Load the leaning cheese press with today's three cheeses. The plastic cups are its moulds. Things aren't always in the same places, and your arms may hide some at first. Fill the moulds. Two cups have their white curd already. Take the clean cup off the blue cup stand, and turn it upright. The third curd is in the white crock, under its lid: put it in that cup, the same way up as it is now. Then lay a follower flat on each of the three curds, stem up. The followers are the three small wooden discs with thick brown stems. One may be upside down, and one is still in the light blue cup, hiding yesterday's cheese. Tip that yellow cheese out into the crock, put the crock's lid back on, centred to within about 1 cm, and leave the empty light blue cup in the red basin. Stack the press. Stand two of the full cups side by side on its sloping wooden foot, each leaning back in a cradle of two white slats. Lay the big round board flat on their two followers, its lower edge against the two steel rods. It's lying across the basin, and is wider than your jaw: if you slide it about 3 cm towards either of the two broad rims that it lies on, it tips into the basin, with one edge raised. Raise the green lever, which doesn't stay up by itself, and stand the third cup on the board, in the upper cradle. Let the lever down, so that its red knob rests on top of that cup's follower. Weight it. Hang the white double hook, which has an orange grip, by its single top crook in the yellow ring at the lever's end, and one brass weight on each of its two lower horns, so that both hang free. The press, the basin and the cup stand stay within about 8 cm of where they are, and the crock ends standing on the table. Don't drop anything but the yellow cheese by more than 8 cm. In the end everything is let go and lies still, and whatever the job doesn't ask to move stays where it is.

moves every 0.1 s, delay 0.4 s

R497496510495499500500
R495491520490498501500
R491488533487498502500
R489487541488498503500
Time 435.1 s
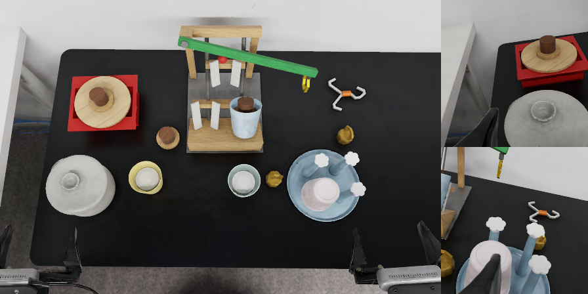C574 R575651260501535594598480507101 L420656261495532594598519498101

R486494544488498504500
R484498545489498505500
R486500540491498504500
R484503539492498504494
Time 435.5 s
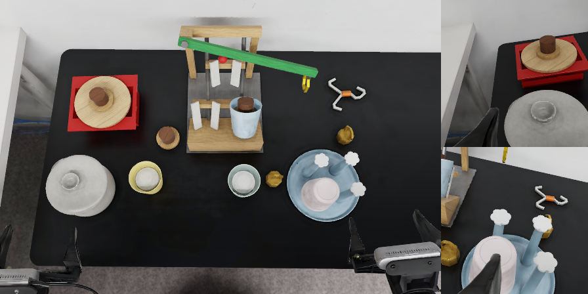C574 R574651266499549587598482511101 L420656261495532594598519498101

R482506539492498504494
R479508540492498504500
R484505530495499504500
R482506529495499504500
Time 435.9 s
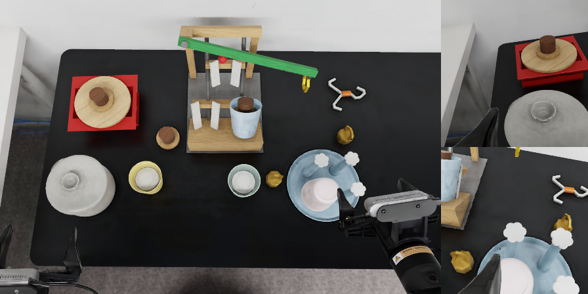C574 R570651279495561579598490514100 L420656261495532594598519498101

R479508530494498503500
R474511535492498504500
R479509528494499504500
R478511525493500503500
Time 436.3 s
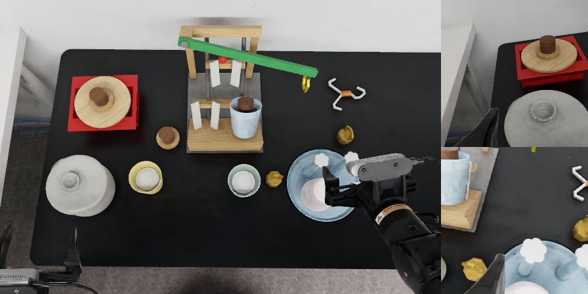C574 R564656289491570571598495517096 L420656261495532594598519498101

R475514524492499502500
R471516527491499502500
R477513521493499502500
R475513520493499501500
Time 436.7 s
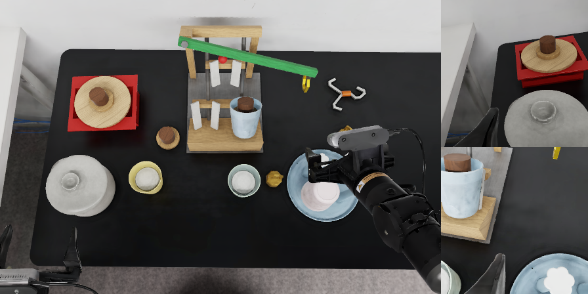C574 R557659299488574566598501518096 L420656261495532594598519498101

R472514520492500502500
R467516523492500502500
R475512517494500501500
R473513516494500500500
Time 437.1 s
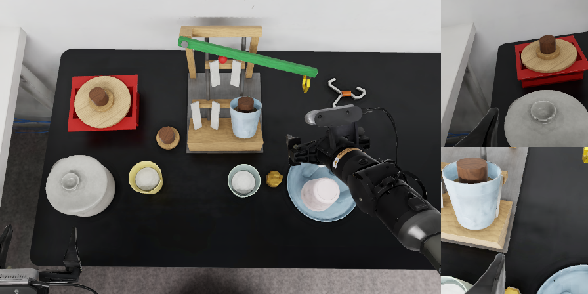C574 R549664307485579559598505519096 L420656261495532594598519498101

R470514517493501500500
R467515518493501500500
R473513514494500500500
R477512511495500499500
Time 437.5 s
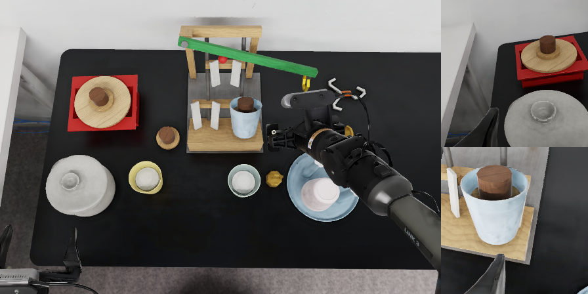C574 R541668314483583553598508518096 L420656261495532594598519498101

R480511510496500499500
R482510509496501499500
R485509507497501499500
R488507506
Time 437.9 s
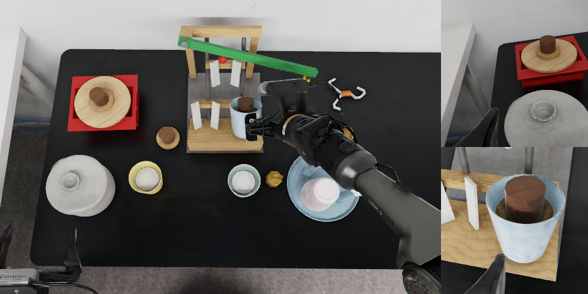C574 R530674320483586547598511516096 L420656261495532594598519498101

R490506505
R492505504499499498500
R493504504498499498500
R493504504
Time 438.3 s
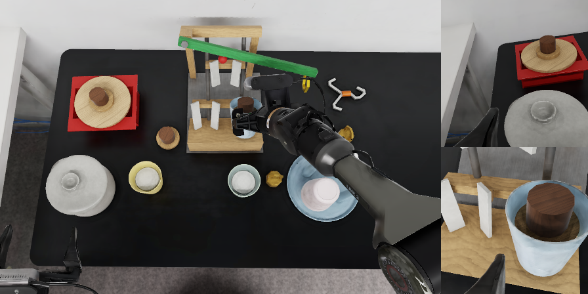C574 R525677322483588544598511514096 L420656261495532594598519498101

R493504504
R494503502
R496502501
hold
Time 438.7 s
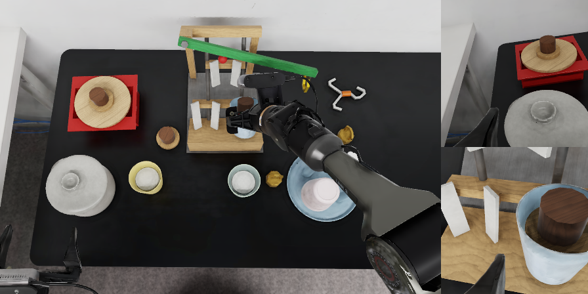C574 R522679324484589543598511514096 L420656261495532594598519498101

hold
hold
hold
hold
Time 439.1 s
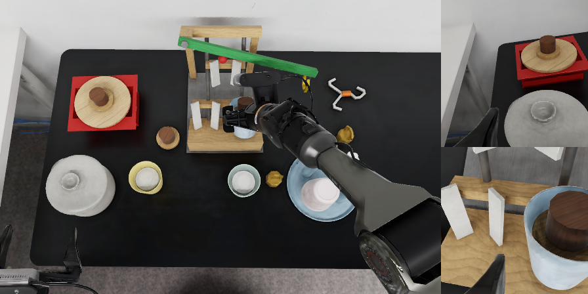C574 R520680325484589542598511514096 L420656261495532594598519498101

hold
hold
hold
R499508504
R497516508
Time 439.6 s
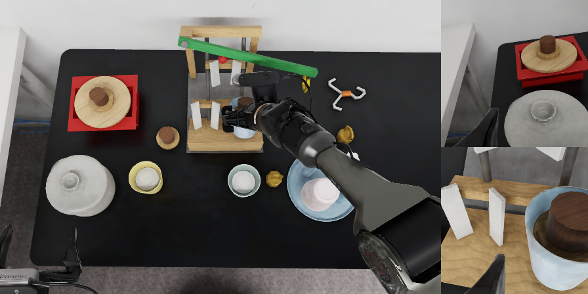C574 R520680325484589542598510515096 L420656261495532594598519498101

R497514508
R497513509
R496511511
R496509511
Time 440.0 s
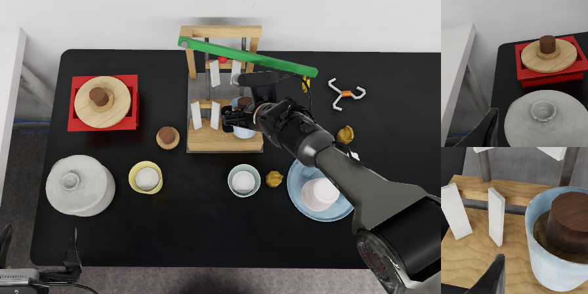C574 R520681325485590541598510515096 L420656261495532594598519498101

R497508510
R497506509
R497506509
R497504508
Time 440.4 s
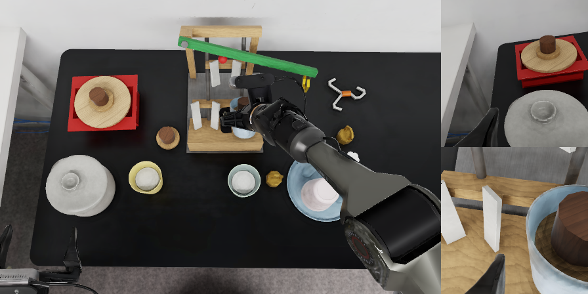C574 R519687327486591540599509515096 L420656261495532594598519498101

R497504508
R498504508
R498504508
R498502507
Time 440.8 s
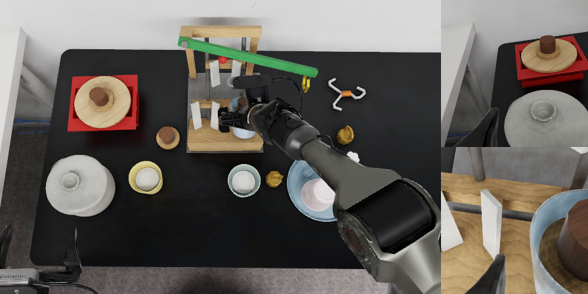C574 R518690328486591540598509515096 L420656261495532594598519498101

R498500506
R499498505
R499497504
R499497504
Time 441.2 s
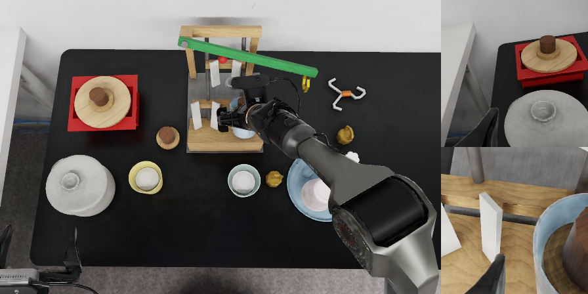C574 R518692329486591540598509515096 L420656261495532594598519498101

R499497504
R499497504
R499497504
R499497504
R500498504
R500498502
R501499502
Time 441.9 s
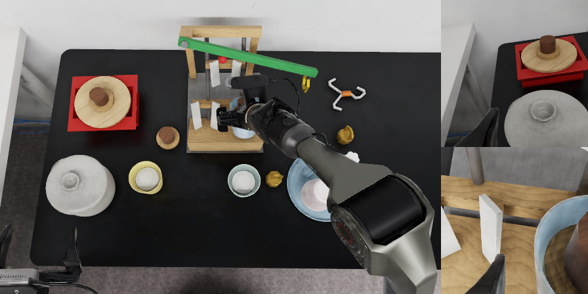C574 R518693329486590540598509515096 L420656261495532594598519498101

hold
hold
hold
hold
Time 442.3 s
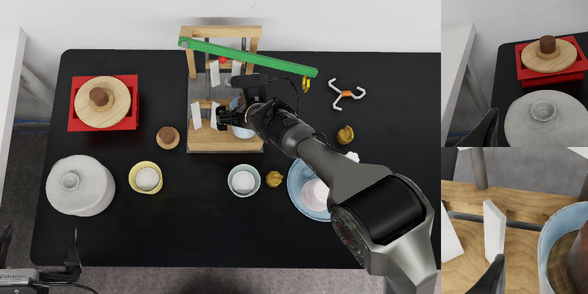C574 R517692330485590541598510515096 L420656261495532594598519498101

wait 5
R500500499500500500464
R500500500500500500464
R500500499499500500478
R498499499500500500489
R497499499500499500489
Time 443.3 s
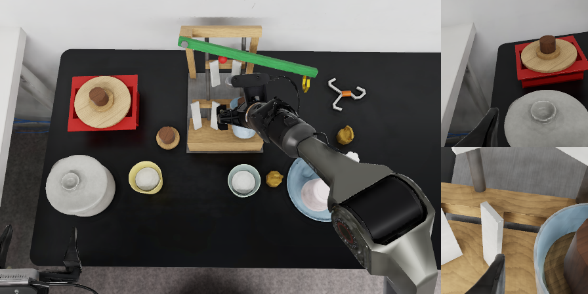C574 R518692330485590542598510515089 L420656261495532594598519498101

R497500499500499500489
R498500499
R498500499
R497483498
R497467498
R493451492500499502490
R489439488502498504490
R482448478503497507490
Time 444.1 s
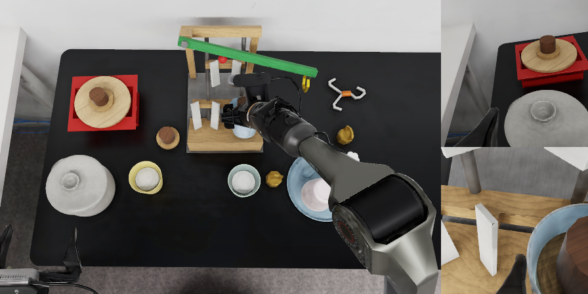C574 R518692331485590542599510514071 L420656261495532594598519498101

R476462469503495508490
R475477464502495509490
R473489463503495510490
R472494463505495512490
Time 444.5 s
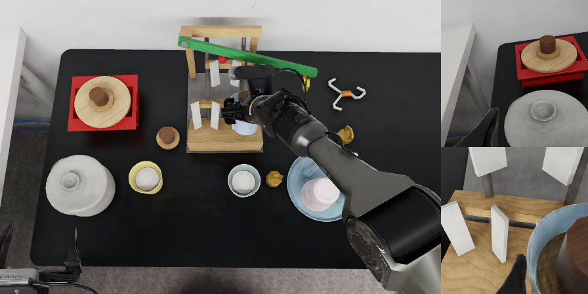C574 R518679329483589542598512514071 L420656261495532594598519498101

R471496463506495513490
R477495473505497510490
R478496474507498510490
R478498471508499511490
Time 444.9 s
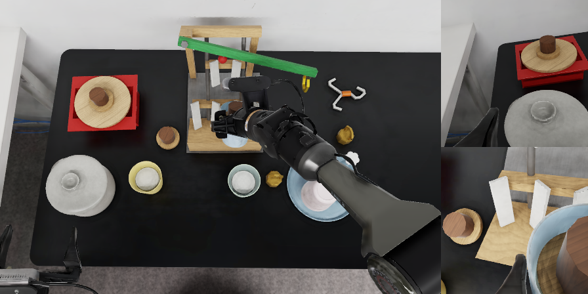C574 R512673319475587542597519518071 L420656261495532594598519498101

R477500467509499513490
R478501467513500513490
R480501469517503512490
R487498479522508508490
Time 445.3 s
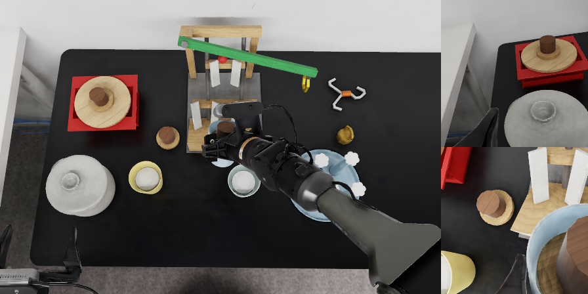C574 R504675307464581545593529522071 L420656261495532594598519498101

R494497490525511504490
R499497502524512498490
R501498507523513494490
R500502509520514490490
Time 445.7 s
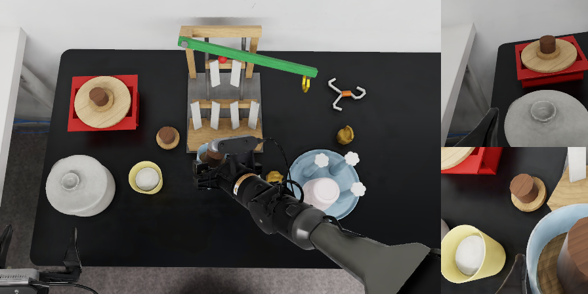C574 R497678296454571554589538525071 L420656261495532594598519498101

R498504510518515487490
R492509508514516485490
R488514505511516484490
R491510501507511488490
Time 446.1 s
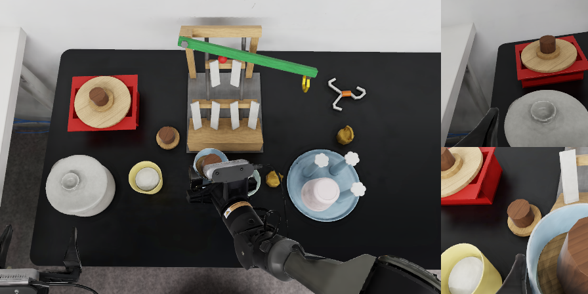C574 R497679295464556575593530522071 L420656261495532594598519498101

R493511499503508491490
R493510498502505494490
R492510498501505495490
R492508497501503495490
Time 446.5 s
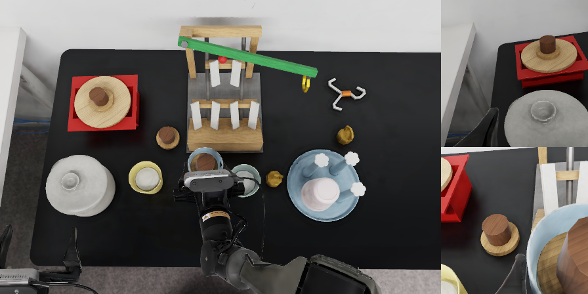C574 R494683297483549585598514511071 L420656261495532594598519498101

R493506497501503496490
R494504498502502496490
R495503498502502497490
R495503498502502497490
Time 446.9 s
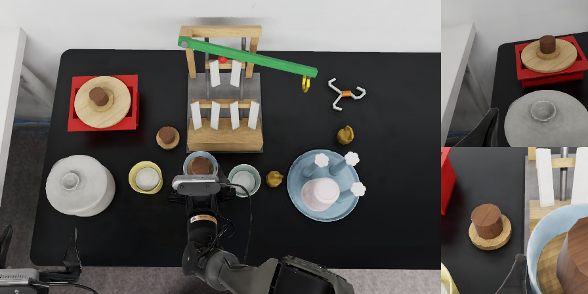C574 R492689296495550587600505503071 L420656261495532594598519498101

R495502498501502497490
R495501498501501497490
R497499499
R498497499
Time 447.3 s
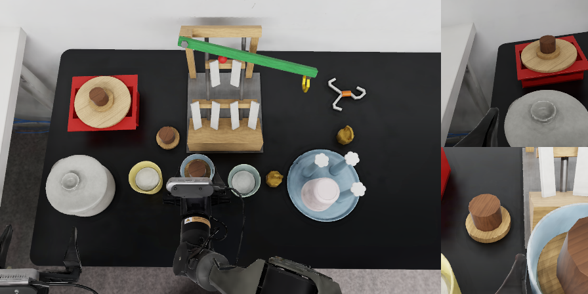C574 R491691295499550586600502500071 L420656261495532594598519498101

R498495499
R498495499
R498495499
R498495500
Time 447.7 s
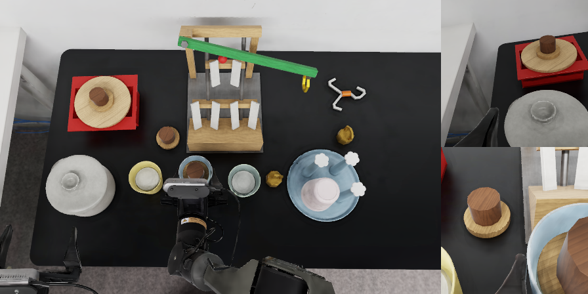C574 R490693295501551586600500498071 L420656261495532594598519498101

R498495499
R498495499
R498495500
R498495500
R498495499
R498495499
R498495499
R498495500
R498495500
R498496500
R498496500
R498496499
R498497499
R499498500
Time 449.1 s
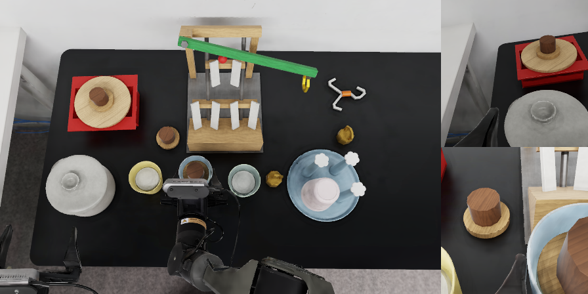C574 R490693295502550586600499498071 L420656261495532594598519498101

R499498500
R499498500
R499498500
R500498500
hold
R500504500
R500509500
R499510500
R499509500
R498507500
R497507501
R497504501
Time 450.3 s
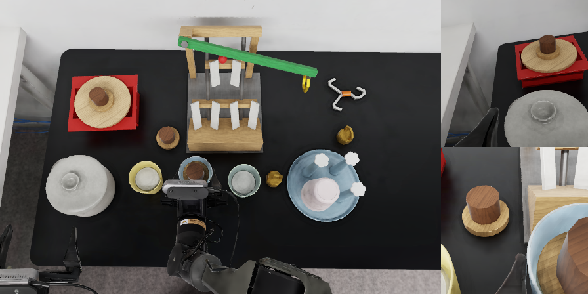C574 R490695295502550586600498498071 L420656261495532594598519498101

R498504501
R498505501
R498505501
R499503501
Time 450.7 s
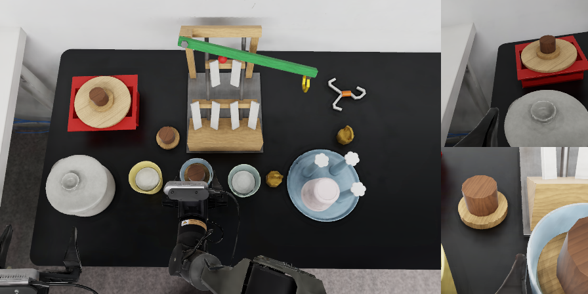C574 R490697295503550586600498498071 L420656261495532594598519498101

hold
R498498501
R499498501
R499498501
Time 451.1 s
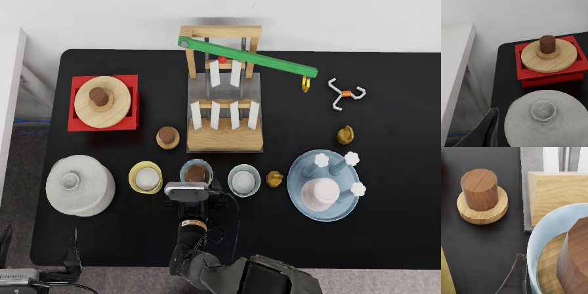C574 R490700294502550586600498498071 L420656261495532594598519498101

R499498500
R499499501
R499498501
R499498501
R499498501
R499498501
R499498500
R499499500
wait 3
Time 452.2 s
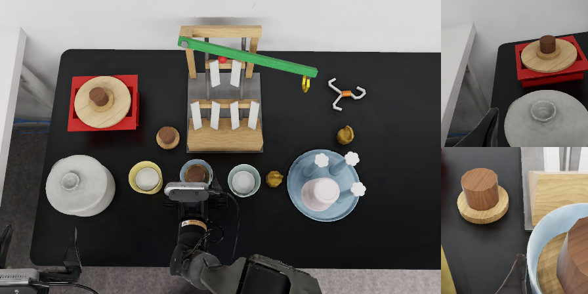C574 R490700295502550586600498499071 L420656261495532594598519498101

R499500500501500501516
R499500500501500501516
R500500500500500500511
R500503499
R500504498
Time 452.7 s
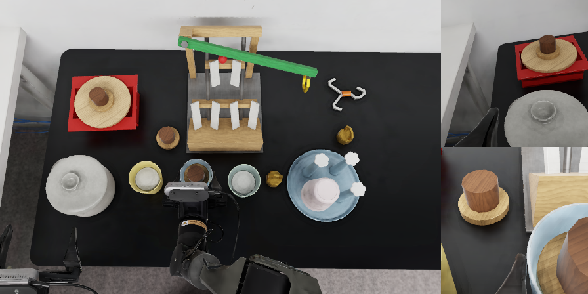C574 R490700295502550587600499498071 L420656261495532594598519498101

R500504498
R500504498
R500504498
R500497485
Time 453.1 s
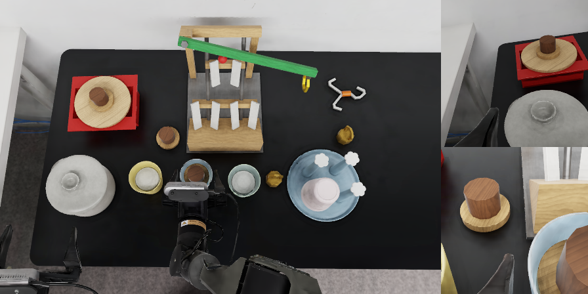C574 R489699295502548588600500498085 L420656261495532594598519498101

R500490472498499501500
R501490473
R506487474497498503500
R509484474496496505500
R513483477492494511500
R513485480489490515500
R515490483485489517500
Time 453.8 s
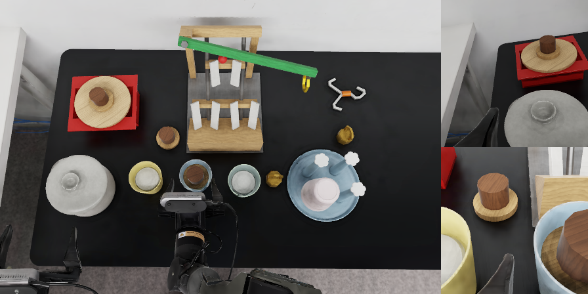C574 R488695289499548587600501501085 L420656261495532594598519498101

R517494484483490517500
R521498483481492516500
R523501481479493515500
R527504477477495513500
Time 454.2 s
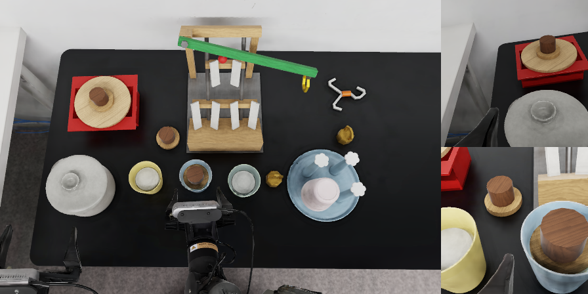C574 R491688282487553584599513507085 L420656261495532594598519498101

R529505474476496511500
R532507471475498509500
R534508469474500507500
R538509468473503504500
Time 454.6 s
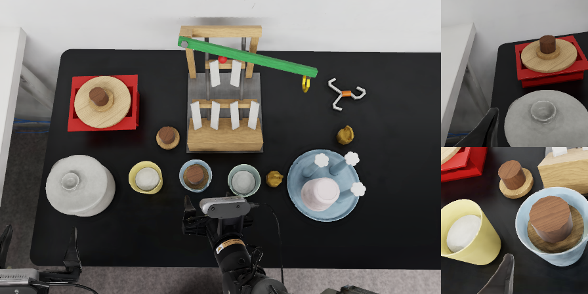C574 R497685278468562572593534511085 L420656261495532594598519498101

R541510467472504501500
R545510470473506497500
R548510473474508494500
R537509480482506494500
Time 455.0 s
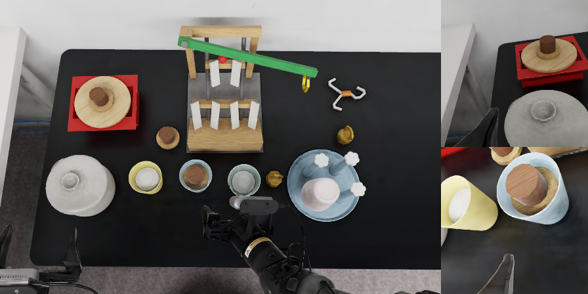C574 R506685270459573554588548502085 L420656261495532594598519498101

R538507484484508491500
R537506488485508491500
R535505490488509490500
R526505491491506491500
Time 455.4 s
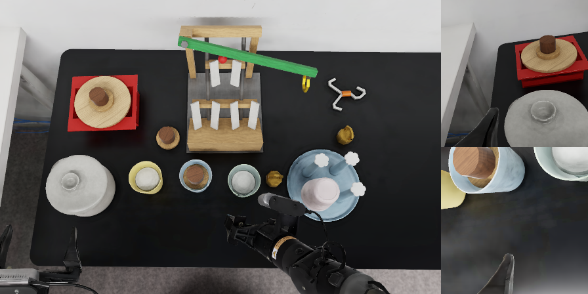C574 R518686263461584537587547484085 L420656261495532594598519498101

R531500500493509488500
R539497506493512486500
R534497506494512487500
R536495508496512486500
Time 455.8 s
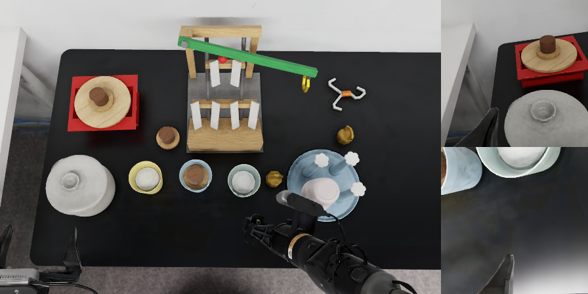C574 R527686260469591528588539472085 L420656261495532594598519498101

R538491512497513484500
R534491511497512486500
R535489513498513485500
R534489513499512485500
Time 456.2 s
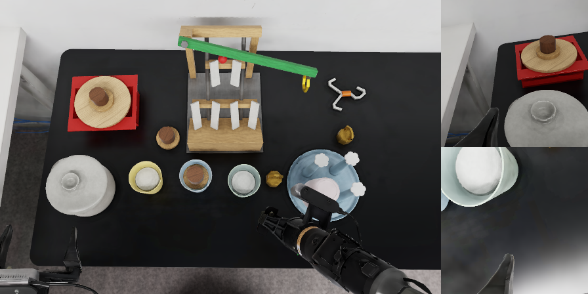C574 R535684262482595527588528461085 L420656261495532594598519498101

R532488514500512486500
R526493508499509489500
R522495506499508490500
R521496505499508491500
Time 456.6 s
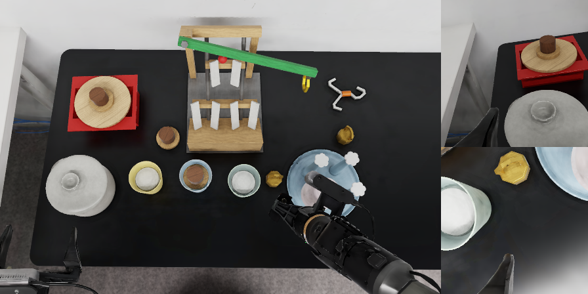C574 R543681266495596527586518452085 L420656261495532594598519498101

R520497506499508491500
R519498505499507491500
R518499503498506492500
R517499502498506492500
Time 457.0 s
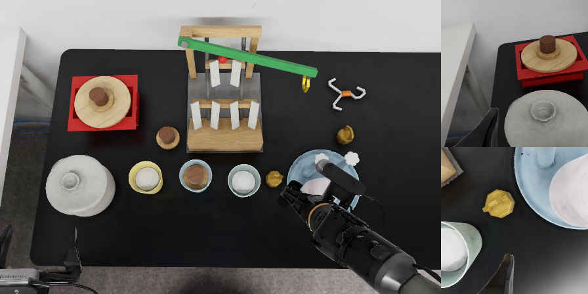C574 R549676272508595530583511445085 L420656261495532594598519498101

R516499501498505493500
R516499501498505493500
R515499501498505493500
R513501499498505494500
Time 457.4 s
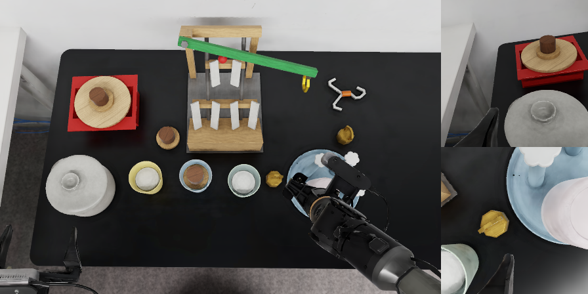C574 R552674275514594531580508441085 L420656261495532594598519498101

R512502497498504495500
R511502496498503496500
R510503496497503496500
R510503495497503496500
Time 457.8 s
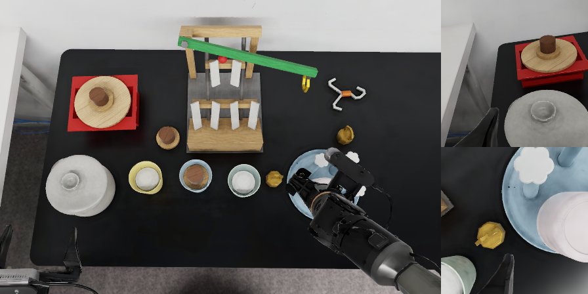C574 R553673276518593532579506439085 L420656261495532594598519498101

R510503495497503496500
R509503495497503496500
R509503495497503496500
R510503495497503496500
R509502495497502496500
R509502495497502496500
R509503495497502496500
R509502496497503496500
R509502495497503496500
R509503495497503496500
R509503495497503496500
R509503495497502496500
R509503495497502496500
